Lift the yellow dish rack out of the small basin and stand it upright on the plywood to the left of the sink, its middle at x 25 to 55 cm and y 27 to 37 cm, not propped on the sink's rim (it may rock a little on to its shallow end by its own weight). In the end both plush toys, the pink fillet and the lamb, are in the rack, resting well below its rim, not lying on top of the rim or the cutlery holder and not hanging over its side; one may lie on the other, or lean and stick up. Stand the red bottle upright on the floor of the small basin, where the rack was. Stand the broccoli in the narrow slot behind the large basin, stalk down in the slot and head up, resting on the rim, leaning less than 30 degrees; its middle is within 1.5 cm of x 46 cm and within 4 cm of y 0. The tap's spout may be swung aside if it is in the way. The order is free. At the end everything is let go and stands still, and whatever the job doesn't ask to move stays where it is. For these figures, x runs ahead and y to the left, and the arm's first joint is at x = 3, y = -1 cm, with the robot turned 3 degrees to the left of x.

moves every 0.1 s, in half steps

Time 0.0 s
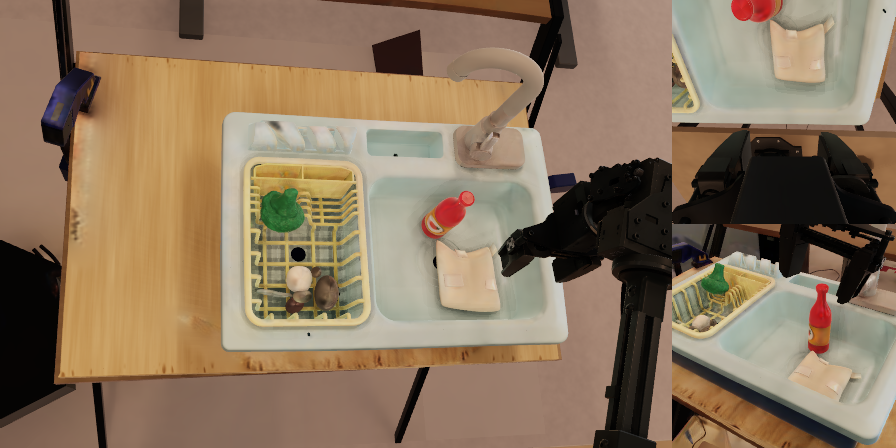C569 R582649288486597480401487504051

R476506508511498502488
R457510517524500504487
R439512522532498507493
R434510523534498506500
R451506515526498505500
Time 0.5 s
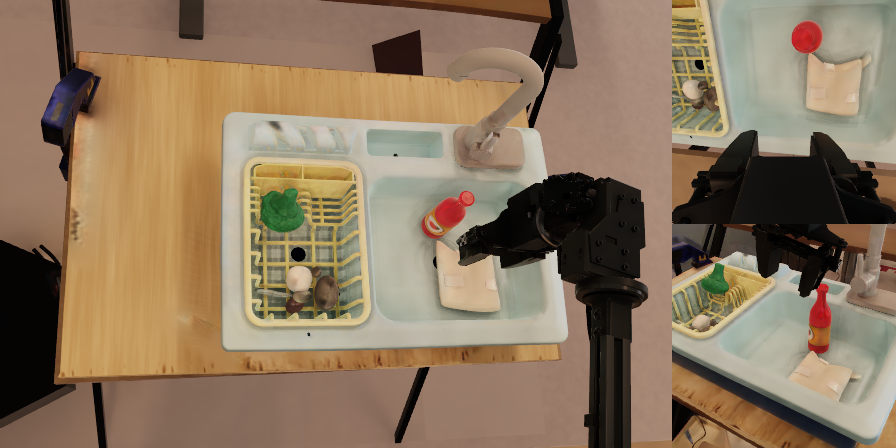C569 R570653291481598498402481497039

R451506515526498505500
R443510524532500507500
R452506518524498507500
R450504517526498505500
R443508524533500508500
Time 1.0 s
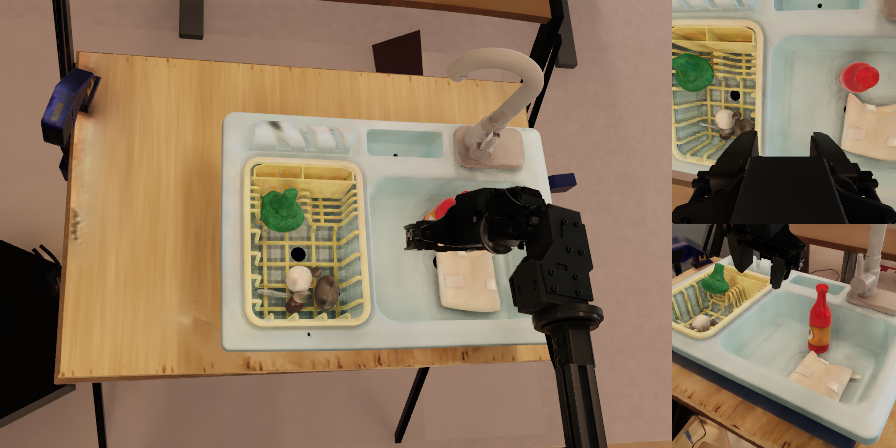C569 R556657296476595520403478490039

R451506515524498507500
R451506515524498507500
R441508523533498508500
R450506517524498507500
R451508515522498507500
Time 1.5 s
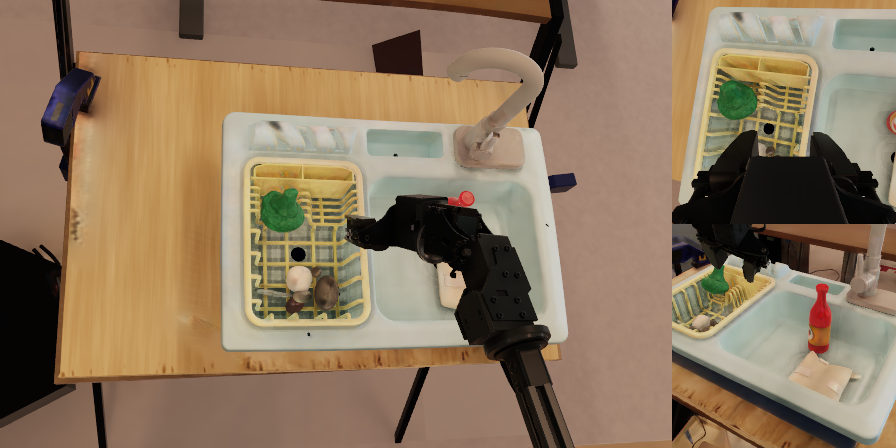C569 R544660300470588537405476480039

R452512521526500508500
R453514517522498507500
R472510510513500506500
R476506510511500505500
R477506513512500503500
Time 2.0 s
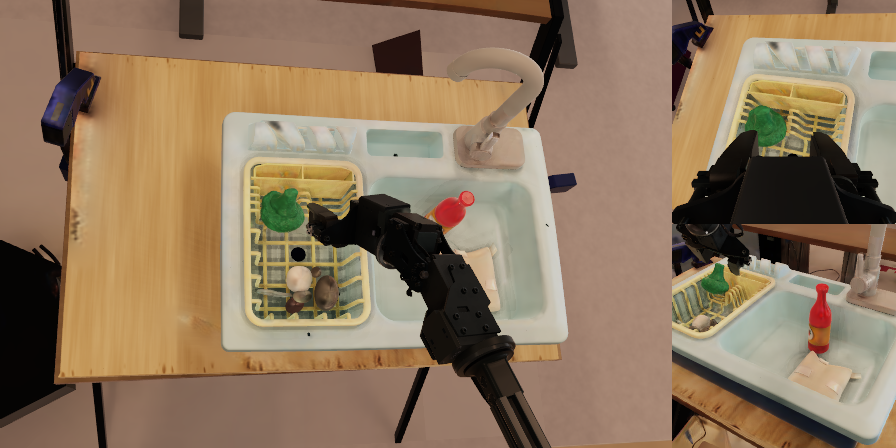C569 R534661303464577553407474474039

R478508512511500502500
R482510509508500503500
R486506510508502503500
R489506512508502503500
R489506509506500502500
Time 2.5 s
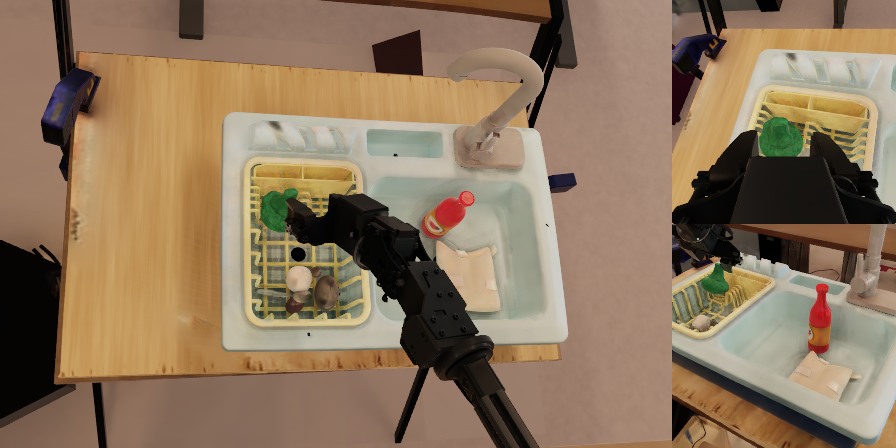C569 R529662305461572558408473472039

R489508509506500502500
R491506511507502500500
R497504508
R501502506
R506502506
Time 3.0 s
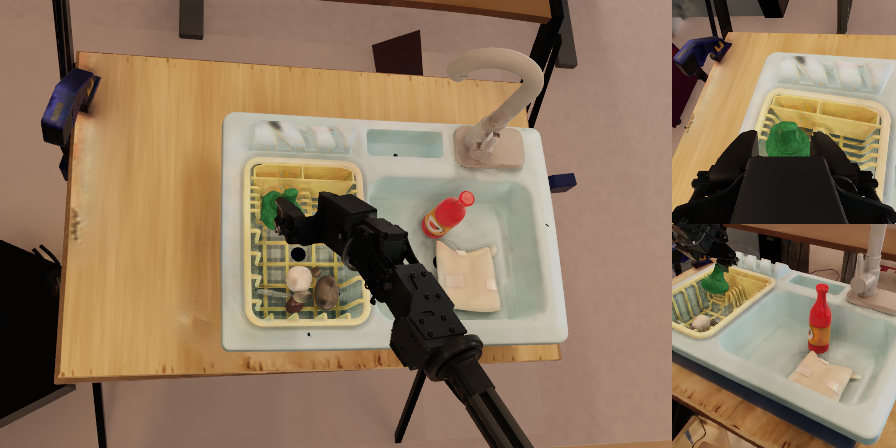C569 R526663305460570560408474470039

R506502506
R504500508
R504500508
R506502506
R504498505
hold
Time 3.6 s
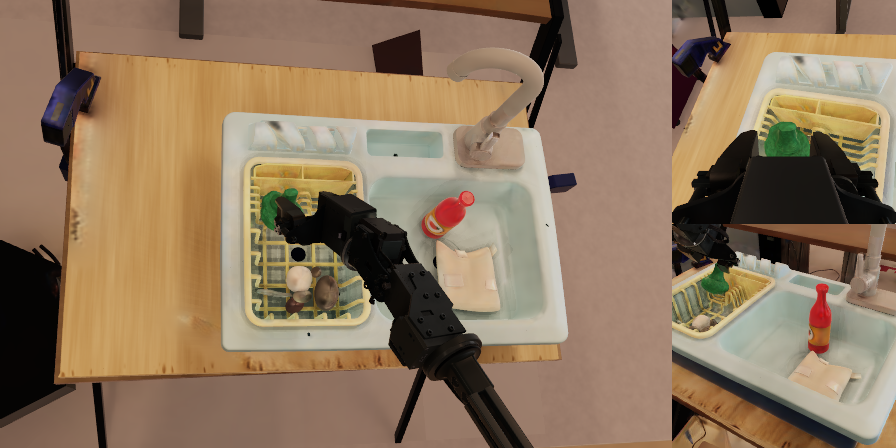C569 R527663305461570560408474470039

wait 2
R495508511
R489512519
R486522522
R484524523
R488522518
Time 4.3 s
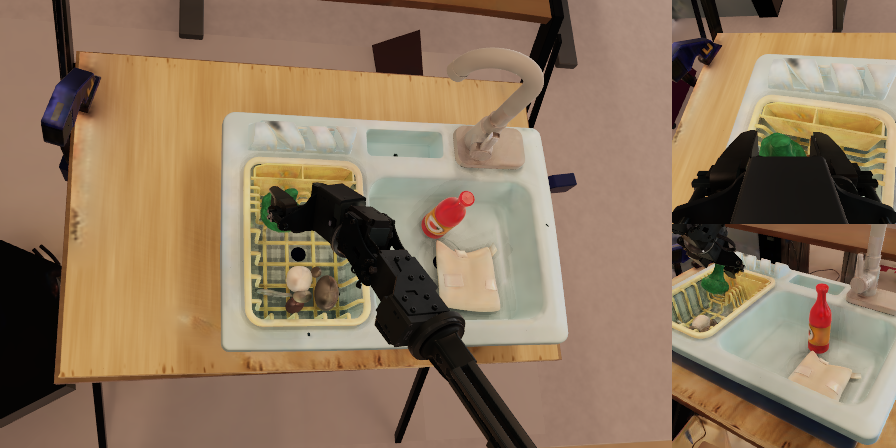C569 R525668310462570560407474472039

R491516513
R493506507500496500461
R495500504502498501461
R497498501502498501476
R497500501500498500479
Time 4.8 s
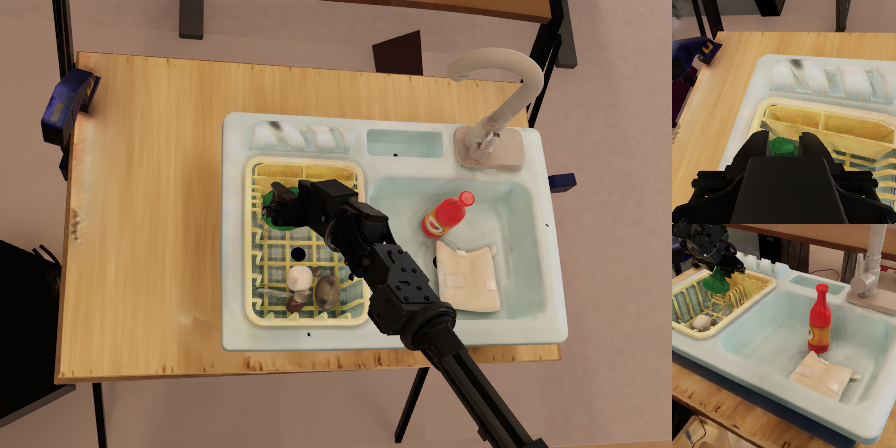C569 R524670311461570560408474471022

R499498502500500500479
R499498502500500500479
R498480499
R498460499
R501436498
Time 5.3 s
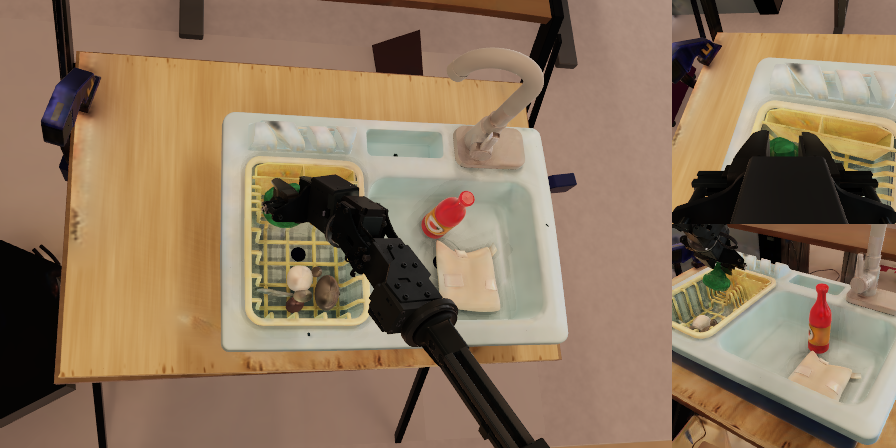C569 R524667311462571559408474472022

R502420497
R499442497
R501474498
R502492497
R501494496
R501494496
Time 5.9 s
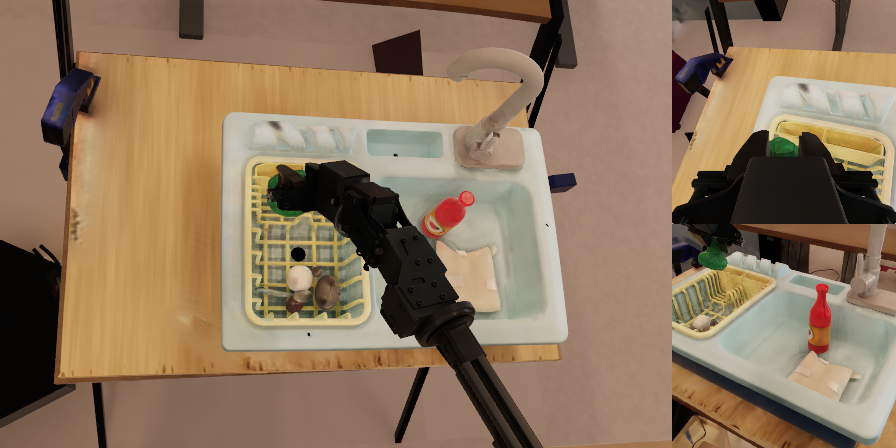C569 R524659312461570560408474471022

R502494497
R501496498
hold
hold
hold
R525488512498504496490
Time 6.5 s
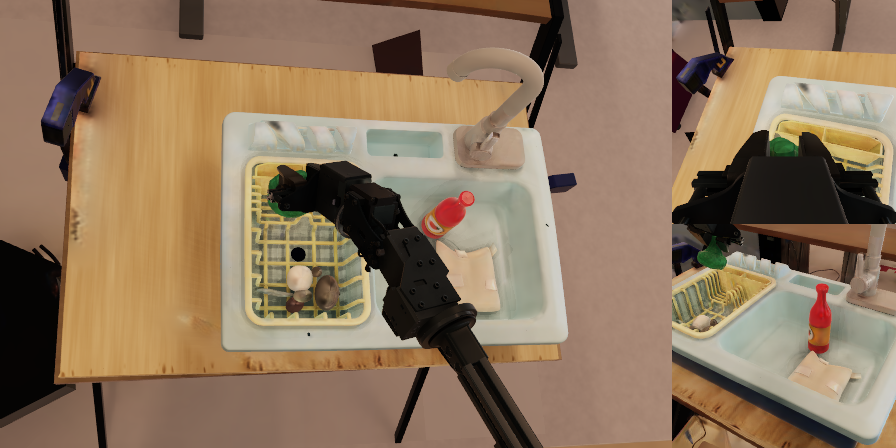C569 R524658311461571559408474471022

R548476525496508492490
R538480523499508494490
R545488526500512493490
R558490532496512488490
R565486539496514488490
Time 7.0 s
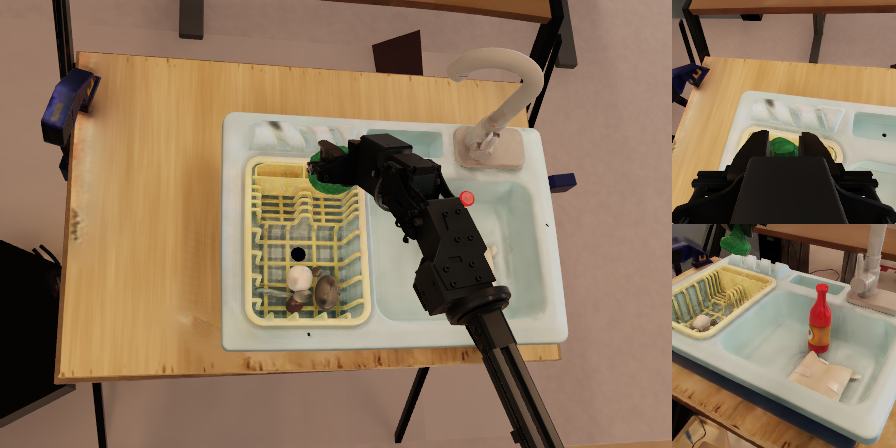C569 R535651317471574561404481477022

R570500540494516487490
R570516540492516487490
R570520540490518486490
R566534537492516487490
R560548536493514488490
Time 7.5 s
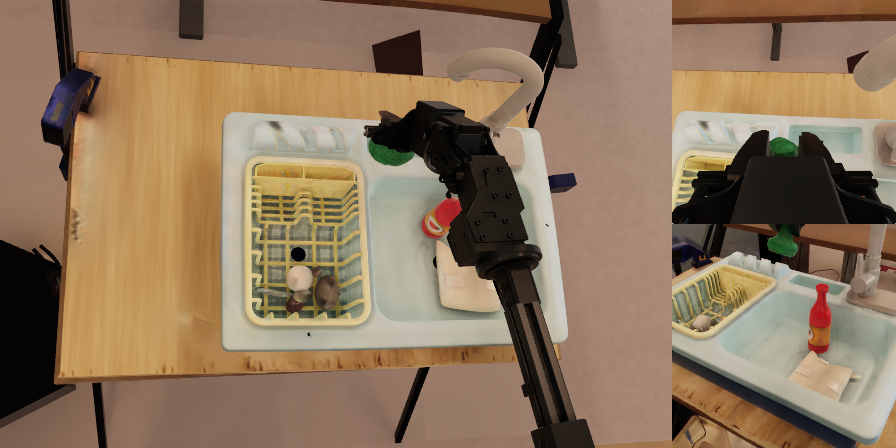C569 R551654326488579560401492490022

R555550532493512488490
R535534523496508495490
R524532521499504497490
R519534522499504497490
R516534523
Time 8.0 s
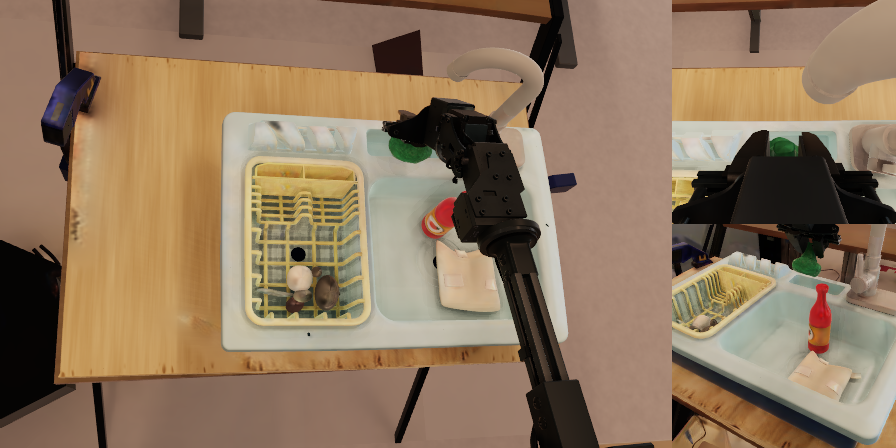C569 R558661330495582558400496496022

R514530519
R513526516499502497490
R509522511
R504522508
R504522505
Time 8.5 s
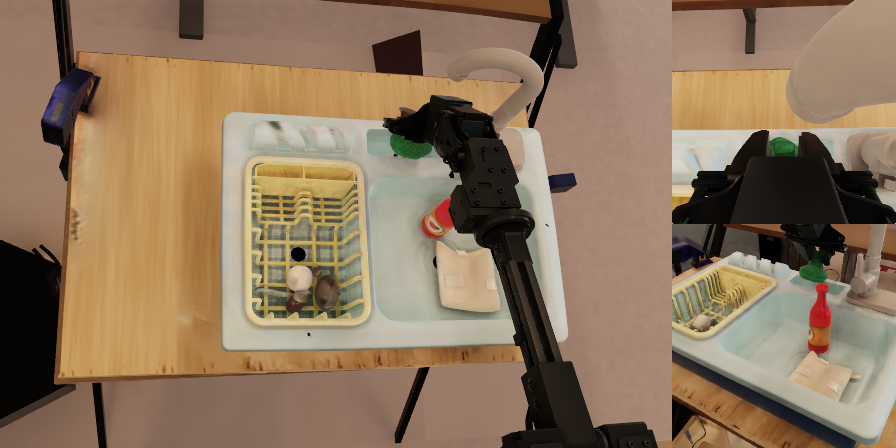C569 R559664333496581558400497497022

R503526502
R503524502
R503520502498500499517
R503514502500500500517
R503512502500500500513
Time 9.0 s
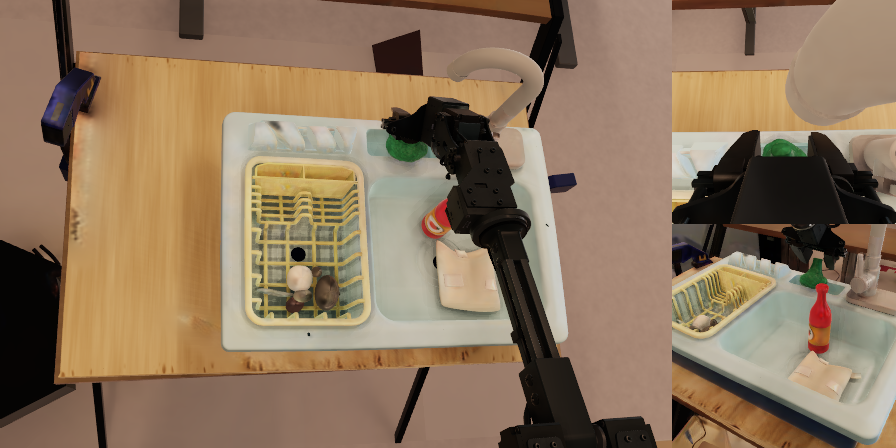C569 R559666333496581559400498497036

R503512502
R504512501
R504512501
R500508500
R500506500
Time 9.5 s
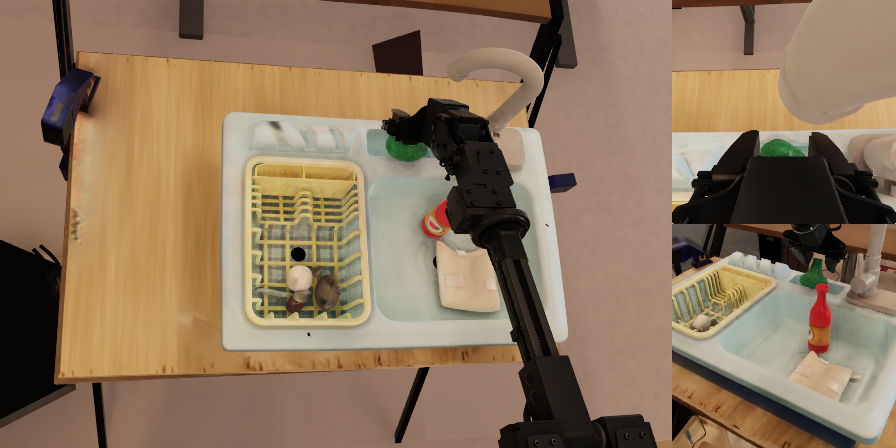C569 R560667333496581559400498497037

hold
hold
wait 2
R499470483
R499440466
R476446457488500499500
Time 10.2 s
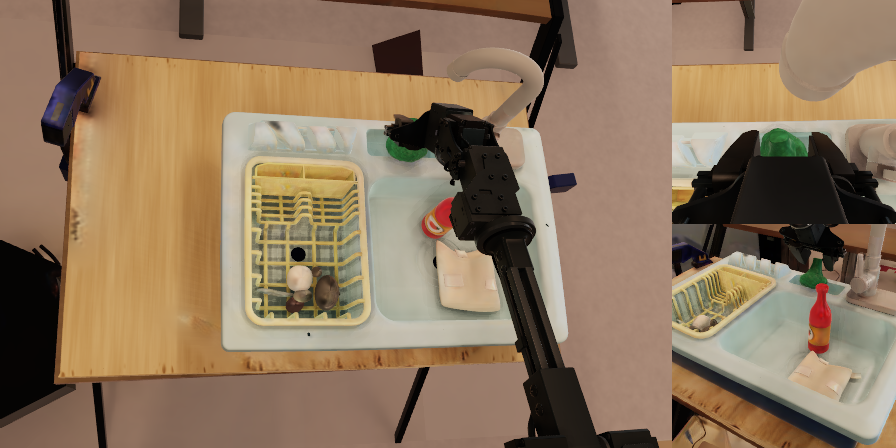C569 R560664330497583556400498498037

R450458457477498499500
R453480469481496499500
R445492475481496499500
R444508465471498497500
R452508475478496497500
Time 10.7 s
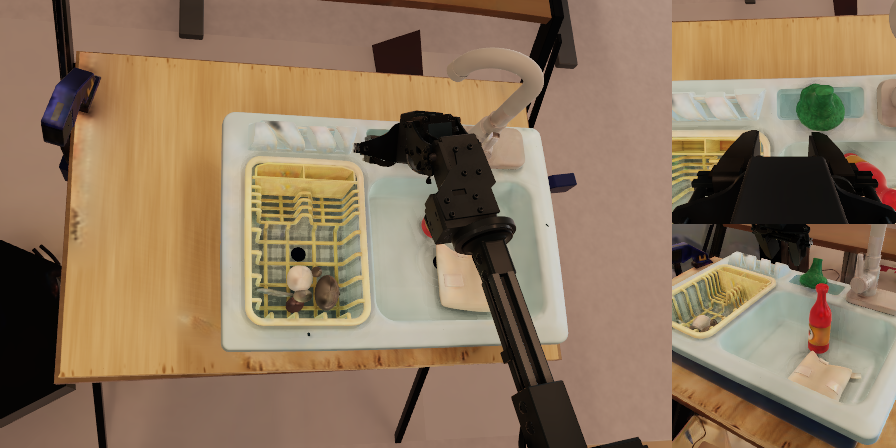C569 R549662321497593537400498498037

R447508472477496499500
R440510464468498498500
R450504474475496498500
R450508474474496499500
R453510469471500500500
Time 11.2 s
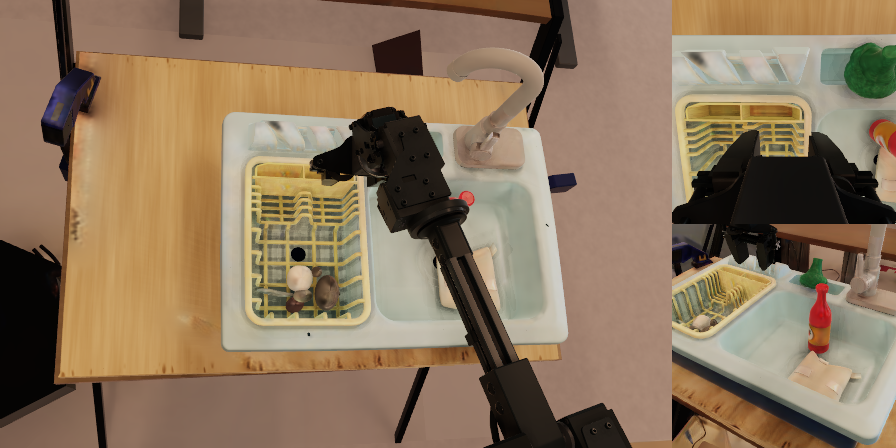C569 R539665314500599515400500497037

R455508474477498499500
R466514482484498499500
R477520487490498501500
R484520487493500500500
R488514489494500501500
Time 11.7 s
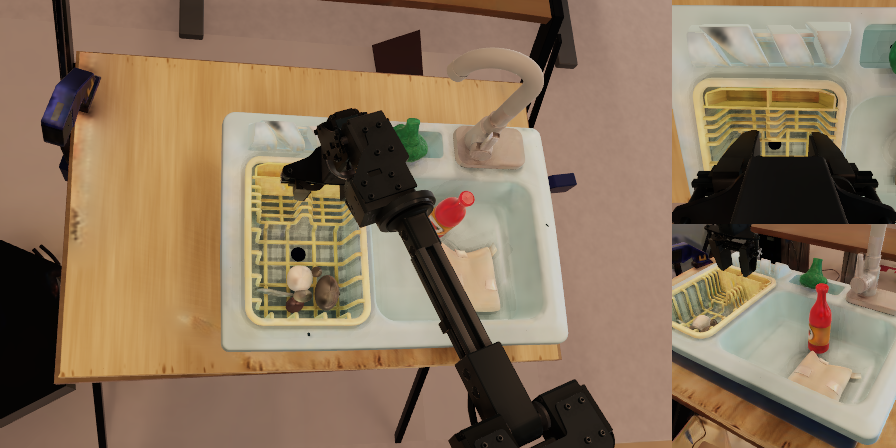C569 R533668311500600505400500496037

R487512491493500500500
R487512491494500498500
R487514491
R488512492496500502500
R491510492
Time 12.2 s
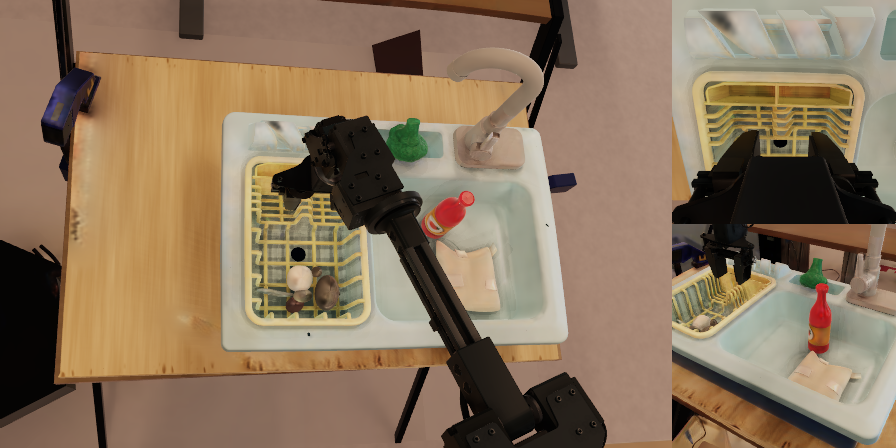C569 R531671309500600501400500496037

R493504496
R494500498
R494500498
R494498498
R494498498
R494498498
R496498499
hold
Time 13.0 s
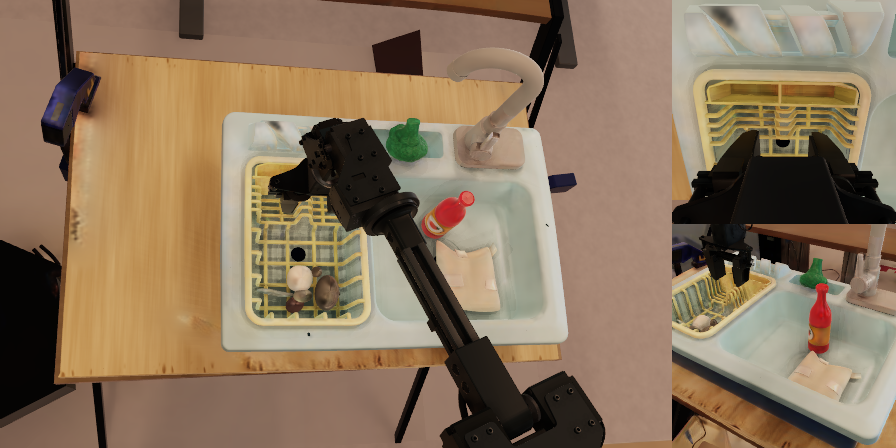C569 R531672309500600500400500496037

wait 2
R500512500
R500526500
R499536497
R499540497
R499532497
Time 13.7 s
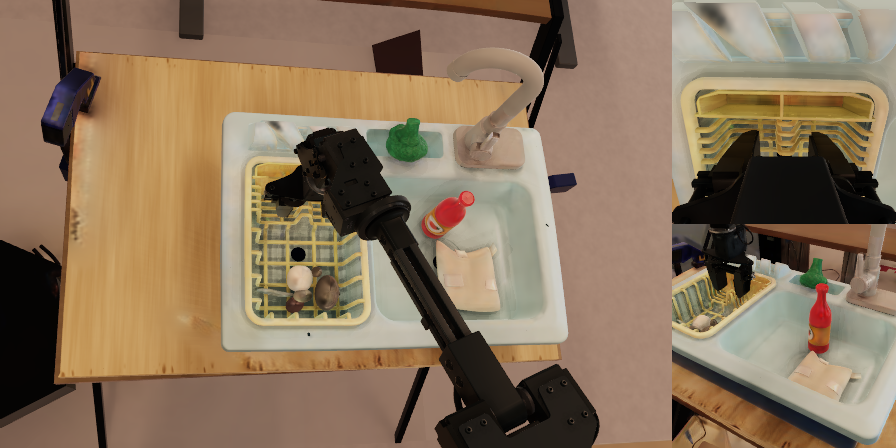C569 R530678309499600501400499496037

R499526497
R501516498497500498463
R501508498497498498463
R501502498498500499478
R499502497498500499484
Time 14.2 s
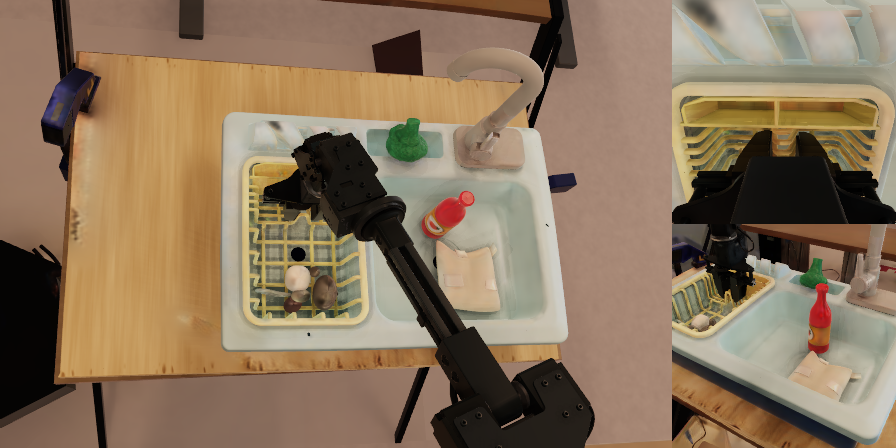C569 R530681309500600501400500496017

R499502497498498499484
R499502497498498499484
R499470497
R500438500
R500408500
R500392500
